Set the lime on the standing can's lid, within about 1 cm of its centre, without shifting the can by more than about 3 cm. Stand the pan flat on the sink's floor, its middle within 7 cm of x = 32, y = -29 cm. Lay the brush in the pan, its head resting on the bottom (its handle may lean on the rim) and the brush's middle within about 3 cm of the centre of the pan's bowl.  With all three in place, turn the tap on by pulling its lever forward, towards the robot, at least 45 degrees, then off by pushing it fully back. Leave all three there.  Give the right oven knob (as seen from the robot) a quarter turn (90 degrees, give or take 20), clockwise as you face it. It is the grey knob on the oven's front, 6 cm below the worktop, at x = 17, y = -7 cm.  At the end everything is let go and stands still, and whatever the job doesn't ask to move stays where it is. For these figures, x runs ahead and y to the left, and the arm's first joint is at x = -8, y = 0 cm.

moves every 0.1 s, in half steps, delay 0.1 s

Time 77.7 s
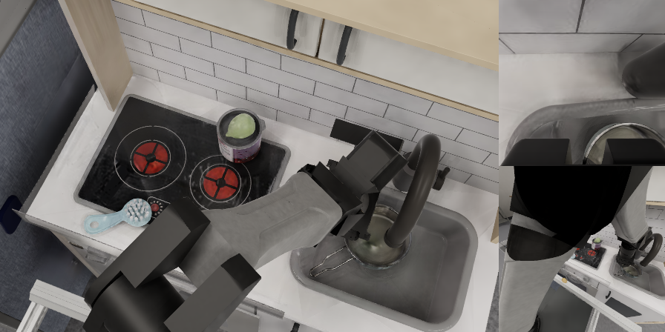C566 R540715317529589534590487458004

R516516501507498495496
R516516501507498495496
R516516501507498495496
R514516500507498495496
R510512500505498497496
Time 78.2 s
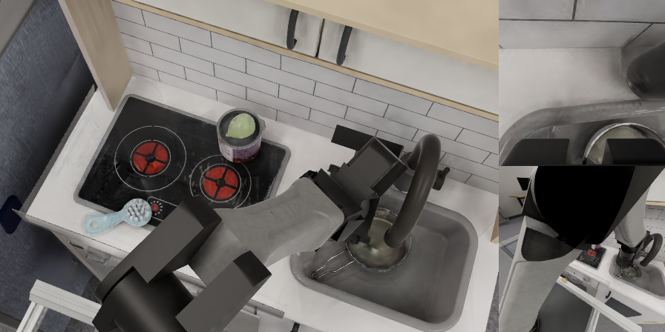C566 R541718317530589535590486458004

R510506500505498497496
R510502500505498497496
R512498500505498495496
R512498502507498495496
R512498502507498495496
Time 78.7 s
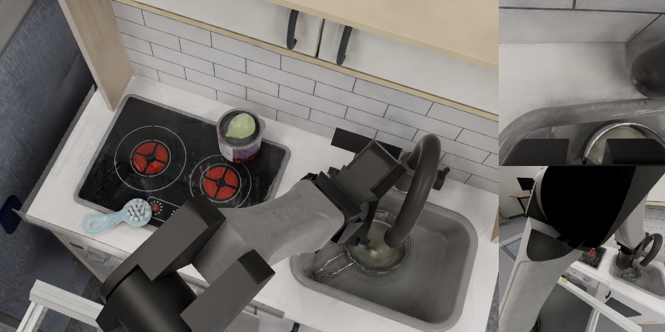C566 R541720316530589535590486458004

R508498499
R504498499
hold
R496498497
R494498497
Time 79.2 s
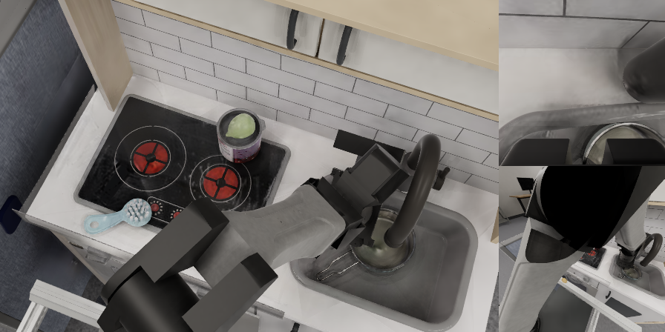C566 R543720317532587537590485458004

R494498497
R494498497498500502514
R494498497498500502511
R494498497498500502510
R496496497
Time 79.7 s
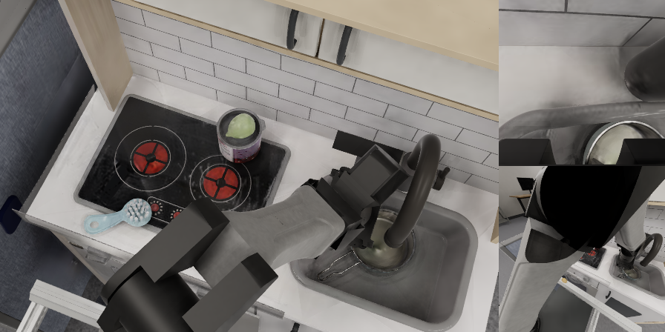C566 R543721317531587537590486458016

R500496500
R500496500
R500494500
R500496500
R500496500
R500496500
R500496500
R500496500
R500496500
R502496500
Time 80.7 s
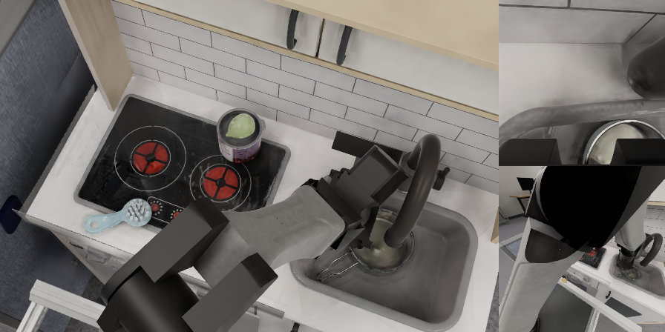C566 R542721316530588537590486459014

R504496503
R504496503
R506496503
R506496503
R506496503
R505496505
R506496503
R506496503
R506496503
R505496505
R503496505
R504496503
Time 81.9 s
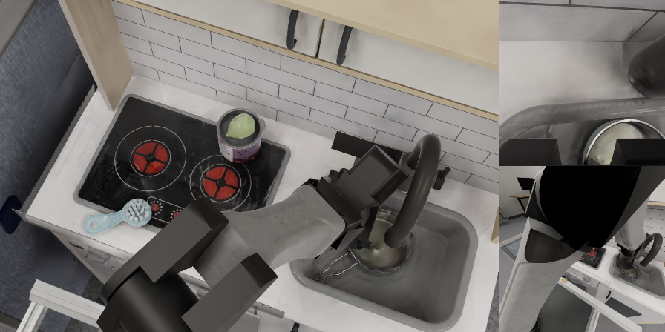C566 R542721316530588537590487459014

R504498503
R504498503
R502498502
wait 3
R500480500
R499464496
R493440493
R486426488
R464408484
R447398479497500506500
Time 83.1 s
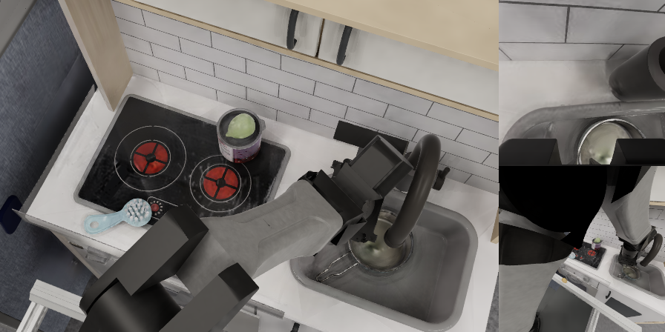C566 R543712317533586539590485458014

R421404475496508510500
R399418475496516512500
R380466476497528516500
R375512473496538522500
R406540470494536521500
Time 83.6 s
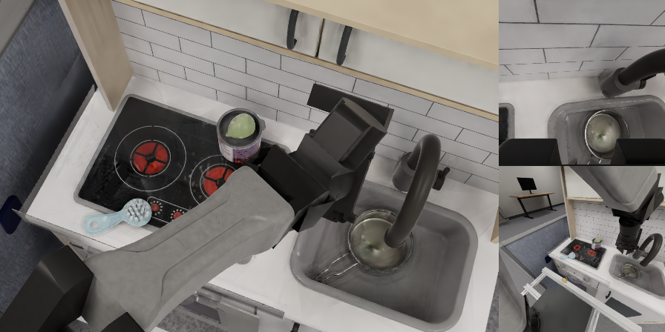C566 R531686317539582542586484452014

R415544472497542520500
R416532478501548516500
R435522479500540510500
R429512488505542509500
R423514487505546509500
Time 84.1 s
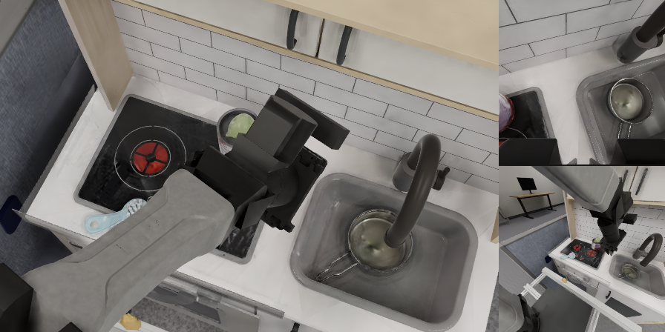C566 R515688315541584535575490435014

R436522481503540509500
R428524482500536510500
R422526479500538510500
R417528474498538510500
R407528475496532510500
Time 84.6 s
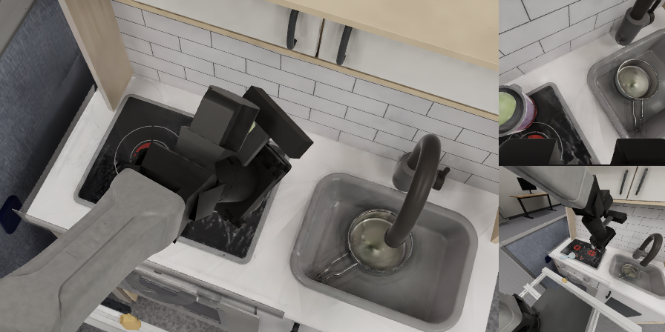C566 R502687316547582532561496421014

R407530477497528508500
R407530473495526507500
R406532470493526507500
R408530471493526505500
R410530471493526505500
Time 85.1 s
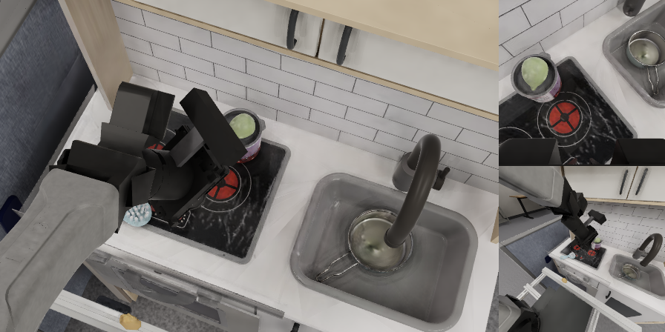C566 R484688317549582530552500414014

R410530467493526505500
R414530468493526503500
R420528467491526503500
R447526467492522501500
R460526471490520500500
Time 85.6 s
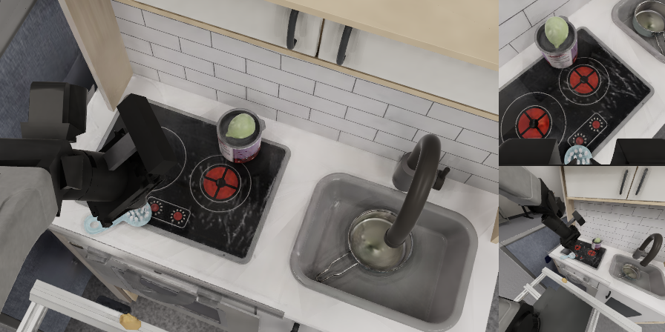C566 R465689317549583527545503411014

R465524478490518500500
R467524480490516500500
R466524484490512498500
R472524483490512498500
R481522483490512498500
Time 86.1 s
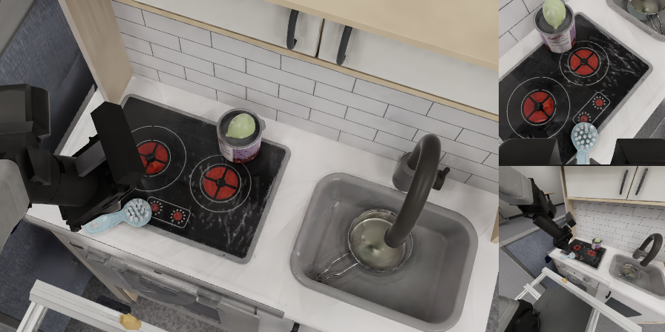C566 R457690316551583525538504408014

R485522483490510498500
R486522486490508498500
R484522485490506498500
R484522487488506498500
R490522486488506498500
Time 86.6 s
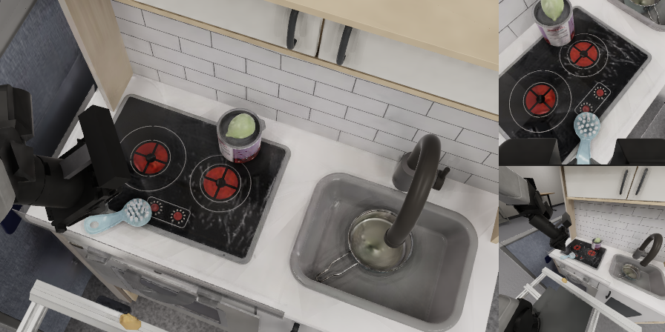C566 R453690315551583524535505406014

R496520487488504496500
R502522486488504496500
R502522486488502496500
R502522486488502498500
R500522486488502498500
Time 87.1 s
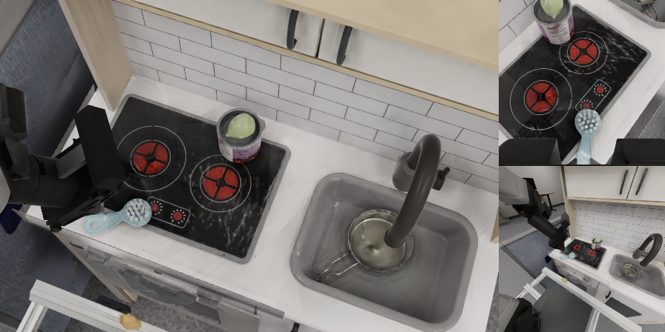C566 R452690315551583522534505406014

R500518488490502498500
R499510492
hold
hold
hold
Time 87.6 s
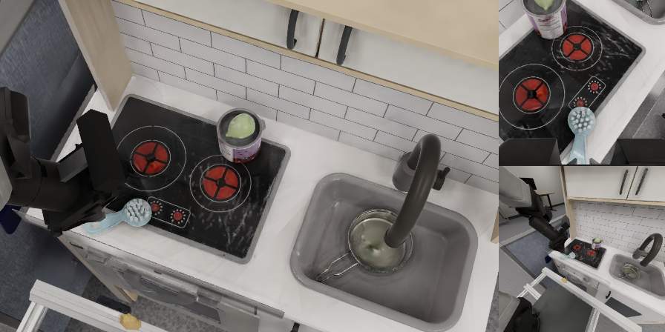C566 R452693314552583518533500405014

hold
R518506511500504500522
R536514518500508500522
R532514517502508500511
R526524516502506500500
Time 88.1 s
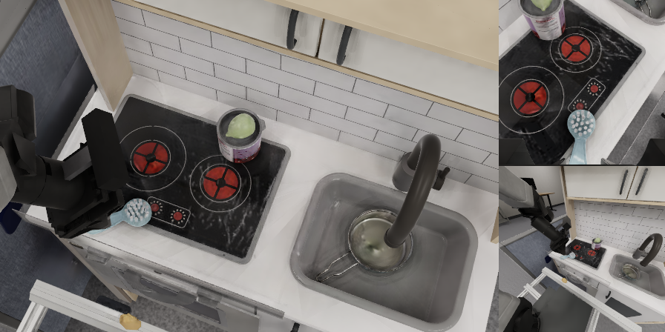C566 R454694314553583516530499405038

R512530514
R508538511502502500500
R503540505
R502536498
R501532496
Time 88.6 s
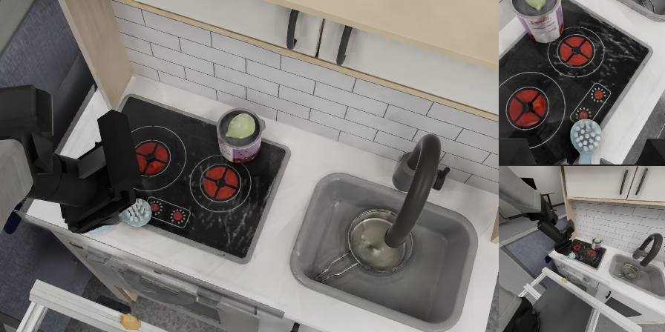C566 R456698317553583515528500404036

R499528496
R499528496
R499528494
R499526494
R499520496
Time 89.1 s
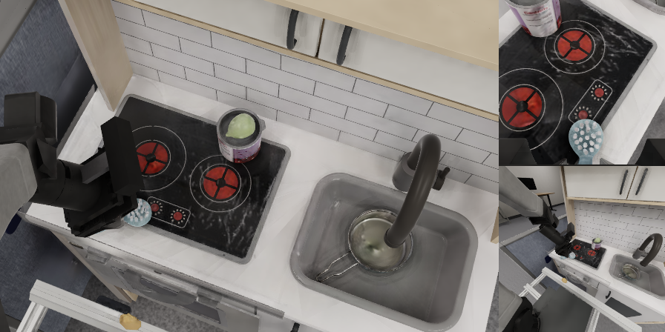C566 R456702317553583515527500404036

R499516496
R501512496
R501512494
R501512492
R501512492
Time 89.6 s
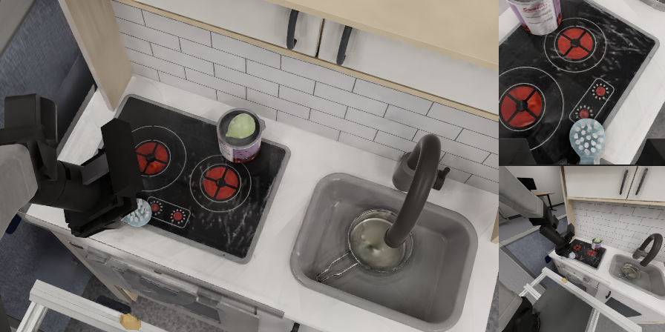C566 R456703317553583515527501404036

R501510494
R500504498
hold
hold
R500502500500500500494
R500502500500500500494
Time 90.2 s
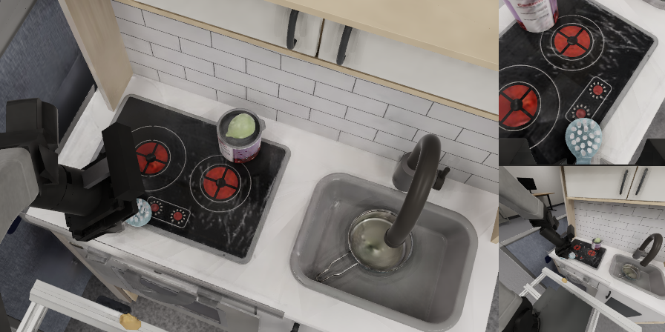C566 R456704316553583515527500404034

R500502498500500500488
R501502496498500500488
R501502496498500500488
R501502494498500500489
R501502494498500500494
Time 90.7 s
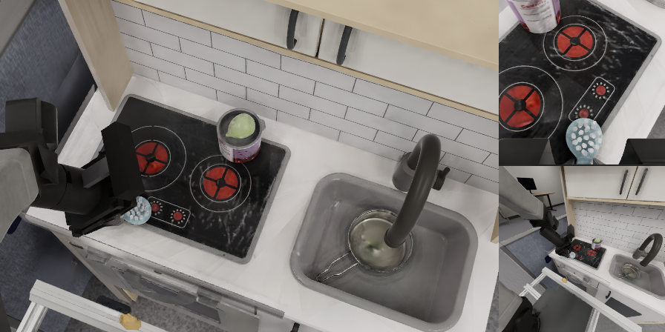C566 R456704317553583516527501404019

R501502494498500500490
R501502494496500499494
R501502492496500499494
R501500494498500500494
R501502494498498500504
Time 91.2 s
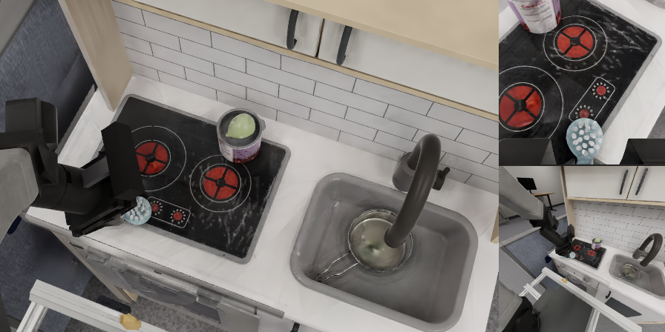C566 R456704317554583516527502404018

R501502494
R501502494
R501502494
R501502494
R501502494
R501502494
R500478498
R502454500
R530430503492494501500
R556406515494490499500
R579414525496484499500
R586434520496480499500
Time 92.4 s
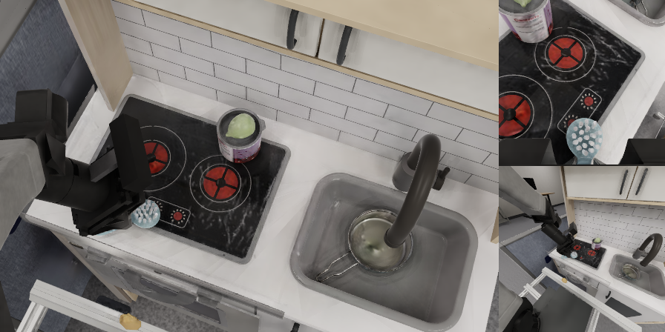C566 R462699315555583510528493404018

R579460513492474499500
R577472515492472499500
R577472525496470499500
R578474529498470498500
R582474532498470498500
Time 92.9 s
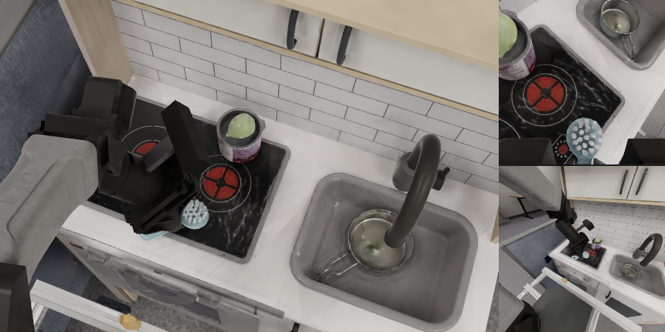C566 R479695311556583504536481409018

R586476534498470498500
R585478536496470497500
R589480537495468495500
R591480535493466495500
R588480535495468495500
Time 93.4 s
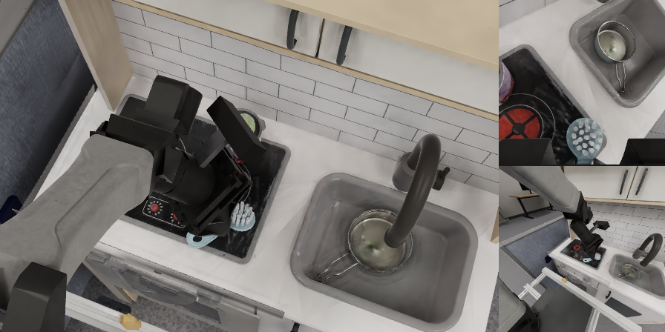C566 R495695310556583502547471416018

R592480531491464492500
R596482530487460490500
R576482533493466493500
R580482531491464490500
R586480530487462490500
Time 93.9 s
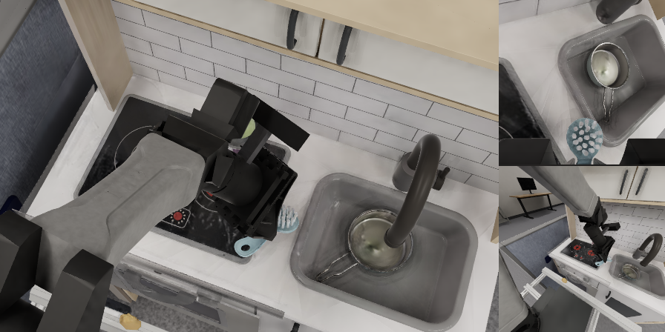C566 R510697309557582499559459430018

R601482529484460487500
R609486526484458487500
R589484527490466488500
R587492528494470489500
R588500533500474490500
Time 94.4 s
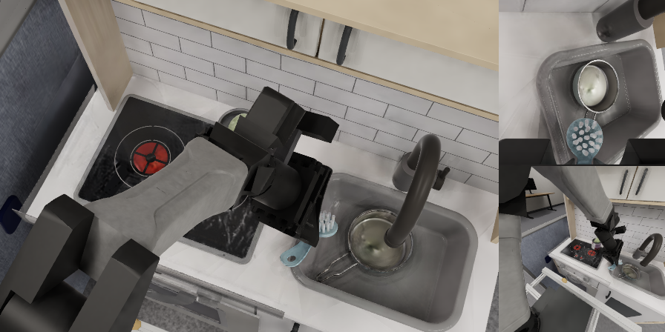C566 R525699307559581497569448450018

R591506535502476490500
R576500533506482491500
R567496535510486491500
R558494540513488492500
R558494542513490492500
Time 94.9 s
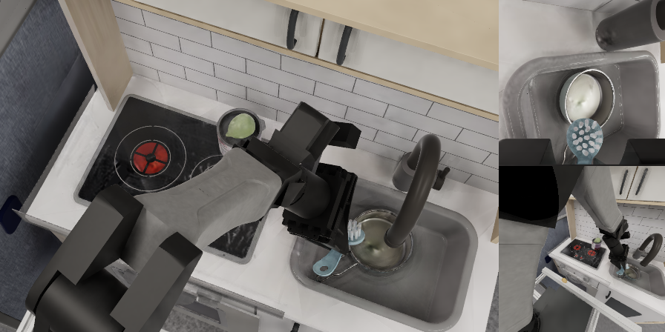C566 R534704305559581496572445459018

R553496537513492492500
R547494532513494494500
R543490531513494494500
R543488533515496492500
R543486533515496492500
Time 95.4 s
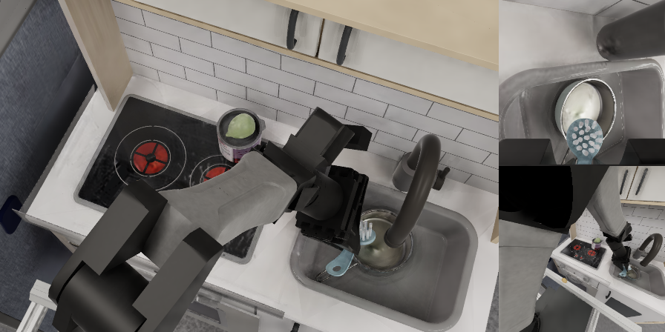C566 R540708306559581497574445460018

R541488533513496492500
R539488533513494492500
R535484532513494492500
R531480531513496494500
R527478531513496494500
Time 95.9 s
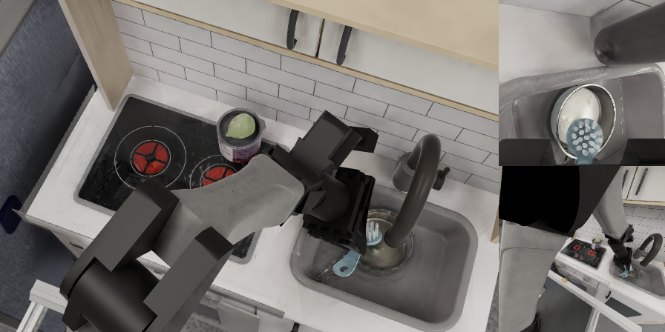C566 R542710307559580498573445460018

R527480531513496494500
R524480528511496494500
R524480528511496494500
R522482524511496494500
R517486517509498495500
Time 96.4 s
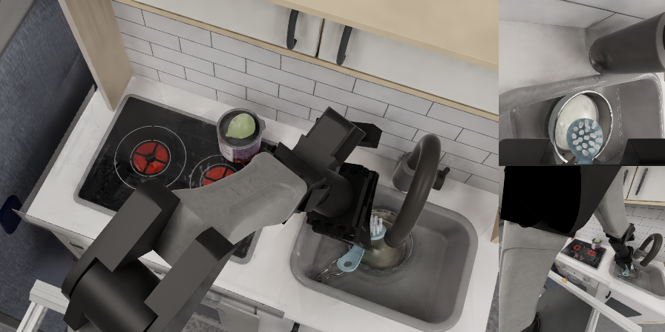C566 R544709309561580501573445459018

R509494508
R502498502
hold
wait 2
R504510499501500504500
R509520497503500507500
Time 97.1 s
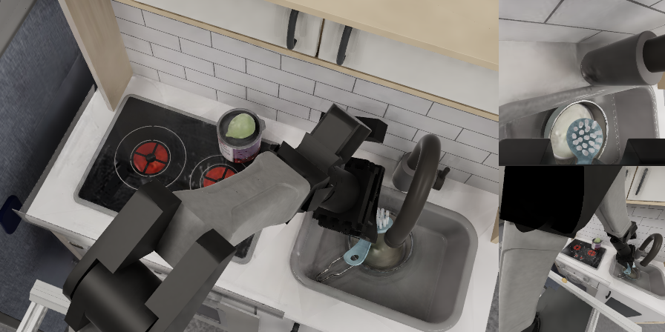C566 R546708310562579504573445458018

R511526498503500509500
R507524495501500506500
R505522497501500506500
R504518499503500507500
R508518501503500507500
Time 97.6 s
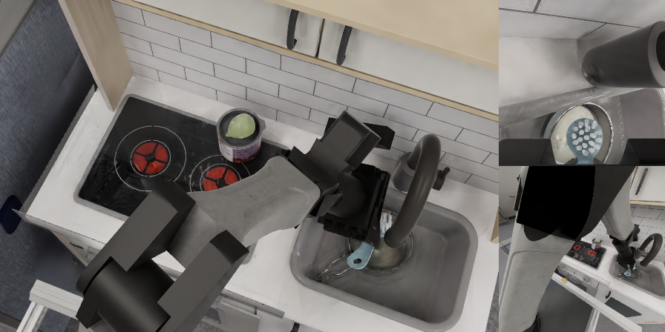C566 R547711310559581505574449457018

R508520499503500507500
R509520497503500507500
R503518496
R502512498
R500508500
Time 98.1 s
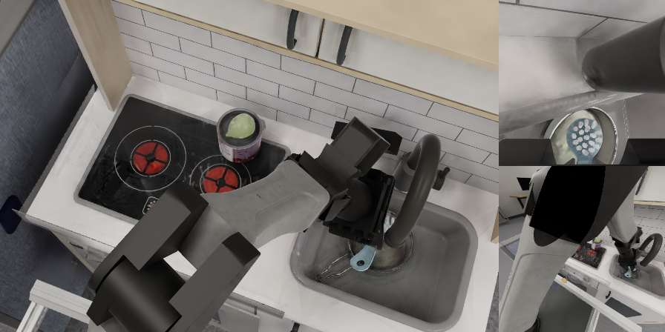C566 R549714310556583507576452456018

R500508498
R500508498
R498508498
R498506498
R499506496
R499506496
R496506497
R496506497
R496506497
R497506495
R496504497
R496504497
R496504497
R496504497
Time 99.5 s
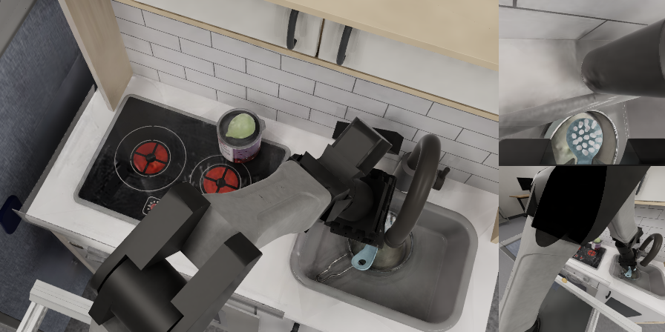C566 R549714310556583507576452456018

R496504497
R496504497
R496504497
R496502497
R496502497
R498502498
R498502498
R496502497
R498502498
R498502498500500500514
R498502498500500500509
R498502498500500500506
